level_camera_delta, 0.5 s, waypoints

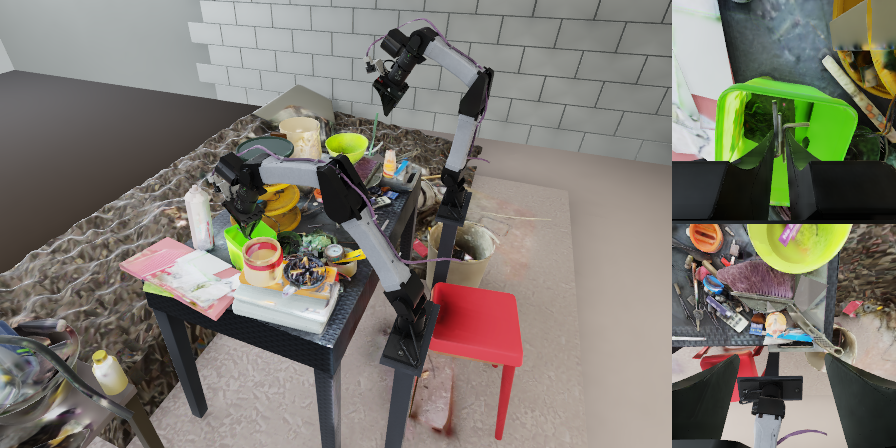R 182 491 1375, -46 87 20, 39 -1 92, 87. L -267 698 931, -37 88 29, 62 0 78, 10. Camera 807, -1 58 81, 100 1 0

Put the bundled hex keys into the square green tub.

R500500500 L503560497499501498490
